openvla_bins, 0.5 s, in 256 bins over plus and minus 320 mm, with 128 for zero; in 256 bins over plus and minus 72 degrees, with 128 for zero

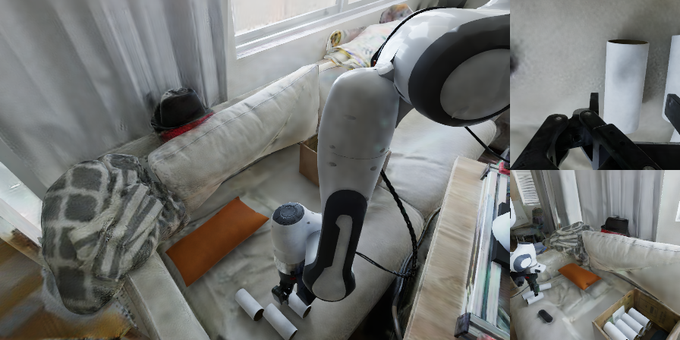R 114 369 743, 12 80 59, -72 48 -50, 66. Camera 1071, -6 -71 -70

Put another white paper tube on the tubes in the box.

129 139 136 128 128 128 191
